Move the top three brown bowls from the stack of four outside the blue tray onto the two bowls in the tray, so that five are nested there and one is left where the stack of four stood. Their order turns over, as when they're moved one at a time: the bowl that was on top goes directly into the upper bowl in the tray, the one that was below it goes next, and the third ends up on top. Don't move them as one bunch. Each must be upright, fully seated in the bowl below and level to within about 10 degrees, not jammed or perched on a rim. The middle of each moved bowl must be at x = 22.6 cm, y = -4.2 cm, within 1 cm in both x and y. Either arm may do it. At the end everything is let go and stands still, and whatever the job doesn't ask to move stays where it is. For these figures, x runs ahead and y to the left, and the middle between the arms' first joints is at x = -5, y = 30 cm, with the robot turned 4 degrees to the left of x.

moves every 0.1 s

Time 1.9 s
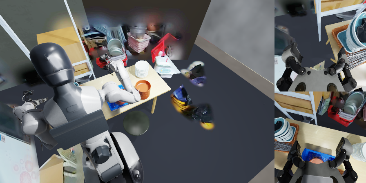C554 R420730497445557562574498567121e487744407 L269759419484558580598499521121e334754322

R513504498499501500495
R525508496497503500495
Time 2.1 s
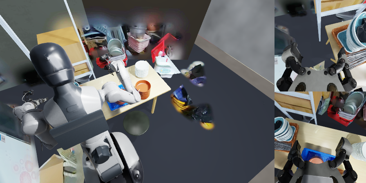C554 R422731497445557562574498567120e488744406 L269759419484558580598499521121e334754322

R533510494496504499492e525490480
R534510493497504499494e530486478
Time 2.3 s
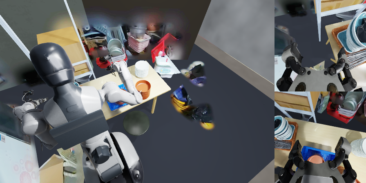C554 R429733495447558561576501565114e493743401 L269759419484558580598499521121e334754322

R537512494497504498491
R535512493496503499494
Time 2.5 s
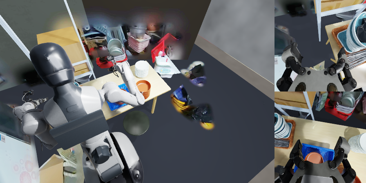C554 R436735493449560561578501563109e497741396 L269759419484558580598499521121e334754322

R535511494496504499491e518490478
R536512495496505499494e521486478
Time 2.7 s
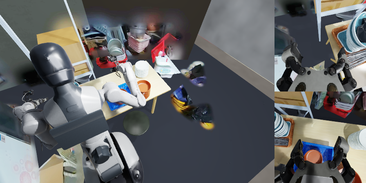C554 R443737492451562561579503561104e499740392 L269759419484558580598499521121e334754322

R537513494496504498491
R536512494496504499494
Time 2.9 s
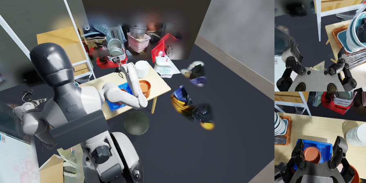C554 R450739491453564561581503559099e502738388 L269759419484558580598499521121e334754322

R536512494496504500492e512490479
R536512494496504500494e515486479
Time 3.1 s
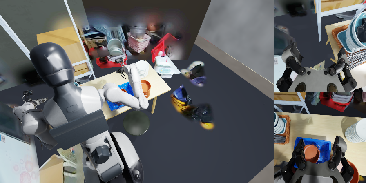C554 R457741489454565560582505557095e503737384 L269759419484558580598499521121e334754322

R537513493496504498491
R536512494496504499494
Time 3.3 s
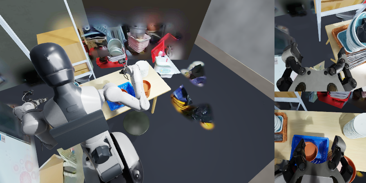C554 R464743488456567560583506555090e505735381 L269759419484558580598499521121e334754322

R535512494496505500492e509489483
R536511494496505500494e512485483
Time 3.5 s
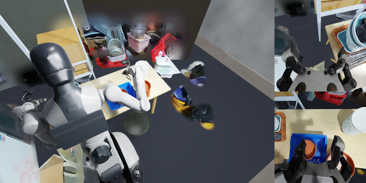C554 R469745487457568560585507553086e506734379 L269759419484558580598499521121e334754322

R536512493496504498491
R536511494496504499494
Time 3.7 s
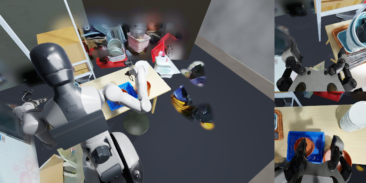C554 R478747485460570559586508550080e508731375 L269759419484558580598499521121e334754322

R535512493496504500491e508488488
R536511494496504500494e510485488
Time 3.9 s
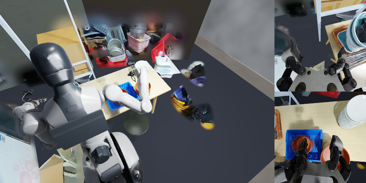C554 R484749484461572558588509547075e509729373 L269759419484558580598499521121e334754322

R537512493495504498491
R536511494496504499494
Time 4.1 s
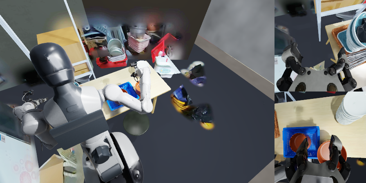C554 R491752483463574557589510545070e510727372 L269759419484558580598499521121e334754322

R535511494497504500491
R536511493496505500494e507486492
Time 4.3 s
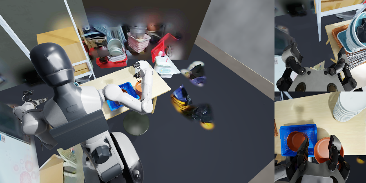C554 R498754481465575556590511542065e511726371 L269759419484558580598499521121e334754322

R536511493496505499491e509483493
R536511493496504498494
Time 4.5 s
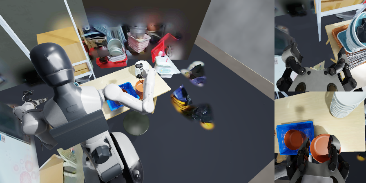C554 R505756480467577555591511539060e512723369 L269759419484558580598499521121e334754322

R535511493496503499492
R535511494496504500494
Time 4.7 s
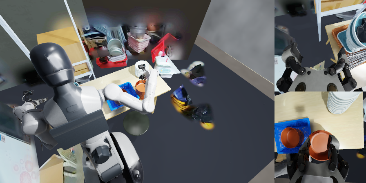C554 R512758478468578554592512537056e513722369 L269759419484558580598499521121e334754322

R534512494496504500491
R532512494497504500494e508485500
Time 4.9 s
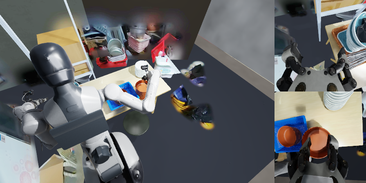C554 R518760477470579553593513534051e514720370 L269759419484558580598499521121e334754322

R521507497498503500500e507485499
R518509496497502499500
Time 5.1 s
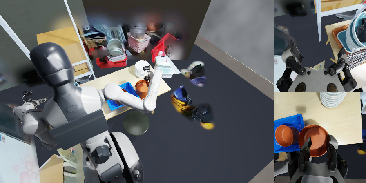C554 R523762476471580552594513532049e515718369 L269759419484558580598499521121e334754322

R517509497
R518509497498501499500
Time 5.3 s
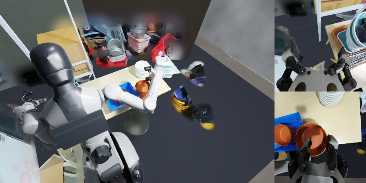C554 R526764475471581551594513532049e515717370 L269759419484558580598499521121e334754322

R513507498
R509507499
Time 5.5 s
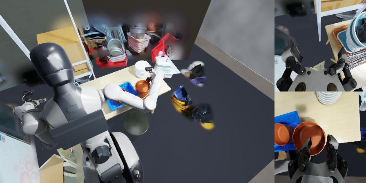C554 R528765475472581551594513531049e516717370 L269759419484558580598499521121e334754322

R507508498e502494499
R506507499e502494499
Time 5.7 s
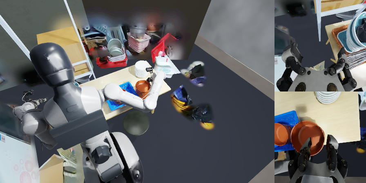C554 R530766475472581551594513531049e516716371 L269759419484558580598499521121e334754322

R505507498
R504506499
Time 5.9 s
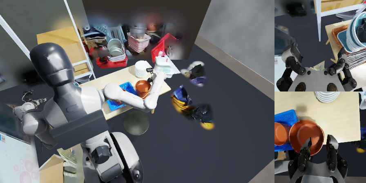C554 R531767474472582551594513531049e516716371 L269759419484558580598499521121e334754322

R504506499
R504505500
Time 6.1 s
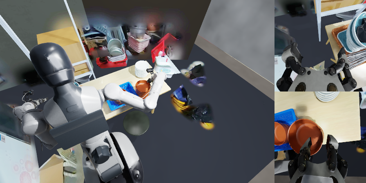C554 R531769474472582550594513531049e516716371 L269759419484558580598499521121e334754322

R503504500
R501502500
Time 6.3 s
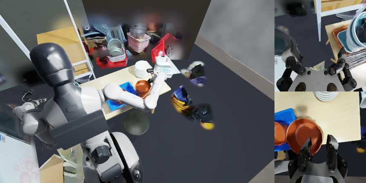C554 R532769474472582550594513531049e516716371 L269759419484558580598499521121e334754322

hold
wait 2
R501511501
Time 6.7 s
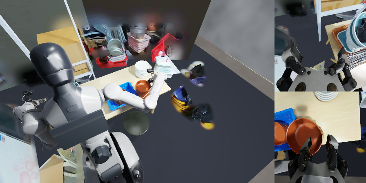C554 R532770474472582551594513531049e516716371 L269759419484558580598499521121e334754322

R501522501
R501525500500501501493
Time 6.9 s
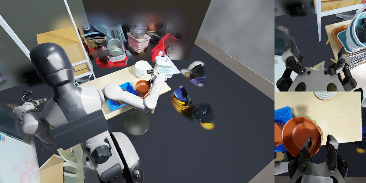C554 R532774474472582551594512531048e516717372 L269759419484558580598499521121e334754322

R500523500500501501493
R501518499499501500487
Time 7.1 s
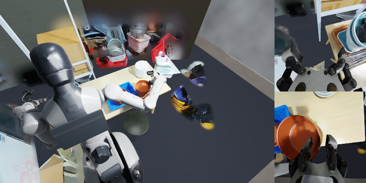C554 R533778475472581551594513531044e515718372 L269759419484558580598499521121e334754322

R500513499500500500490
R500506500500500501460
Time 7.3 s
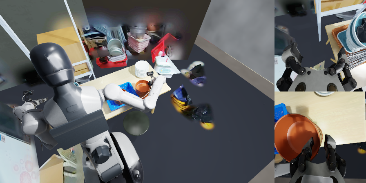C554 R532781474472582551594513531029e515719372 L269759419484558580598499521121e334754322

R500503499500500501465e502496500
R500500500500500500478
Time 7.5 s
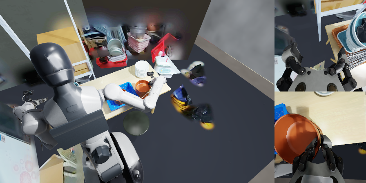C554 R533781474472581551594513531010e515719373 L269759419484558580598499521121e334754322

R500500499499500500491
R500500500499500500491
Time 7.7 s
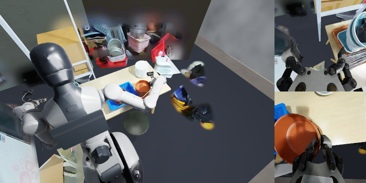C554 R533781474472581551594513531010e515718373 L269759419484558580598499521121e334754322

R500500500500500500491
R500493500
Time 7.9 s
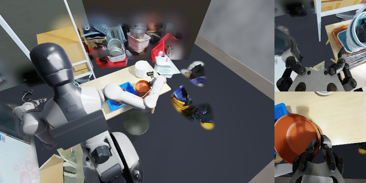C554 R533781474472582550594513531010e516718373 L269759419484558580598499521121e334754322

R500486500
R500473501
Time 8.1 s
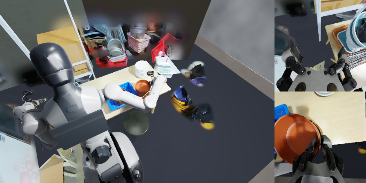C554 R533778474472582550594514531010e516717372 L269759419484558580598499521121e334754322

R500465501
R500476502
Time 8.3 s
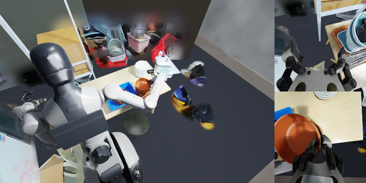C554 R533772474472582550594514530010e516715371 L269759419484558580598499521121e334754322

R500491502
hold
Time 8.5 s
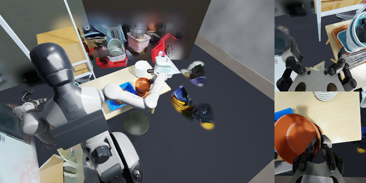C554 R533770474472581551594513531010e517715371 L269759419484558580598499521121e334754322

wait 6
R486500497
R473500494500498500491
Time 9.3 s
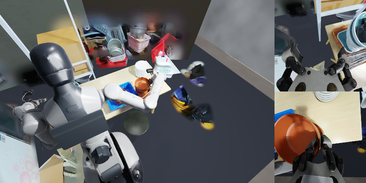C554 R531770474472581551594513530010e517715370 L269759419484558580598499521121e334754322

R466501491500496500491
R466502490499497500491
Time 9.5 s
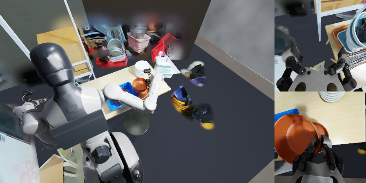C554 R522769473471581550593513533010e515716367 L269759419484558580598499521121e334754322

R465502490500497500491
R464502490500497499491
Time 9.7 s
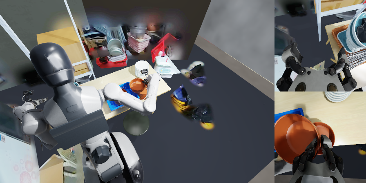C554 R515770471470581550593513535010e514717364 L269759419484558580598499521121e334754322

R464502490500497500491
R463501491500497500491
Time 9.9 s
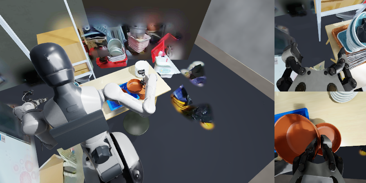C554 R510769470469581549592513536010e513717362 L269759419484558580598499521121e334754322

R465502491500497500491
R464501491500497500491
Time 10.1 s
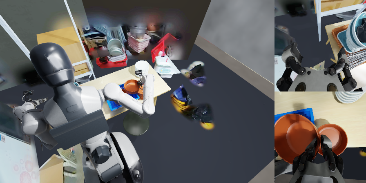C554 R501770468469582549592512538010e512718360 L269759419484558580598499521121e334754322

R464502491500497500491
R463501491500497500491e492509493
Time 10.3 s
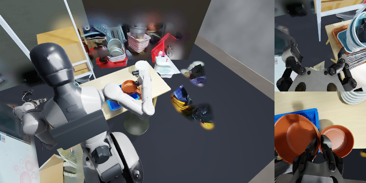C554 R496770467468582548591512540010e512719358 L269759419484558580598499521121e334754322

R463501491500497500491e492510494
R462500492500497501491
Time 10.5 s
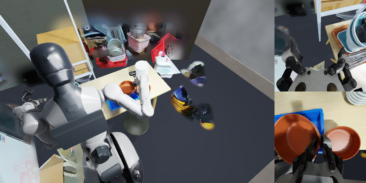C554 R487770465467582547590512541010e510721357 L269759419484558580598499521121e334754322

R463504491500497501491
R464506491500497500491
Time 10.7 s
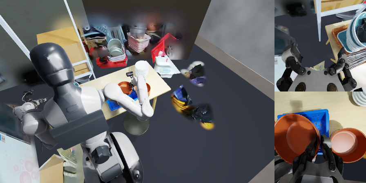C554 R480771464467582547589512543010e509721357 L269759419484558580598499521121e334754322

R466513492500497500491
R468518494500497501491
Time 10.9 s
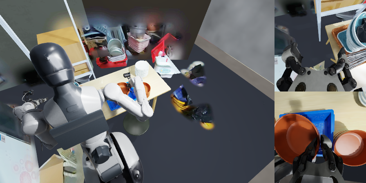C554 R473773463466582546589512545010e509722356 L269759419484558580598499521121e334754322

R478524495
R486524497500498501491
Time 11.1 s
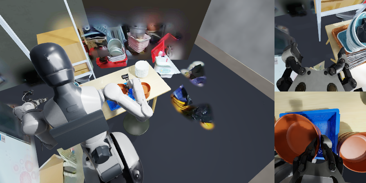C554 R469778462465582546588512546010e508723356 L269759419484558580598499521121e334754322

R492522497
R496518498
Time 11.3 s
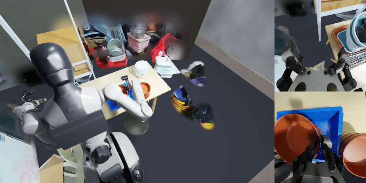C554 R468782462464582545588512547010e508724357 L269759419484558580598499521121e334754322

R499515499
R500513500
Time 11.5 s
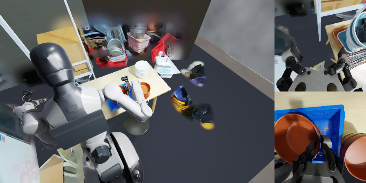C554 R468784462464582545588512547010e507725357 L269759419484558580598499521121e334754322

R500511500
R499507500e496506499
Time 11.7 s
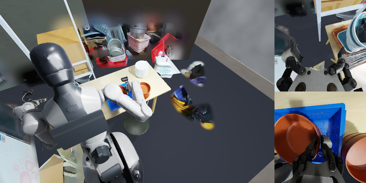C554 R468786462464582545588513547010e507725357 L269759419484558580598499521121e334754322

R500506500e496506499
R500507500
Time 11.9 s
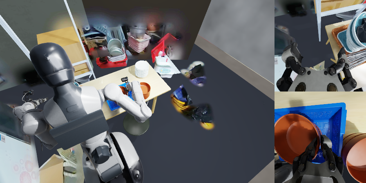C554 R468787462464582545588513547010e506726357 L269759419484558580598499521121e334754322

R500508499
R500507499
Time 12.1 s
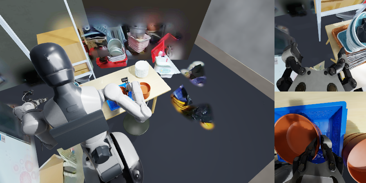C554 R468788462464582545588513547010e506726357 L269759419484558580598499521121e334754322

R500506500
R500504500
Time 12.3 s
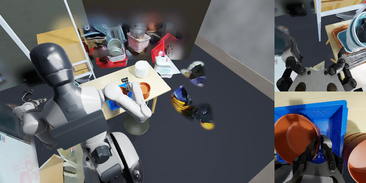C554 R468789462464582545588513546010e506727357 L269759419484558580598499521121e334754322

R499502500
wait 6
R501501500500500500520
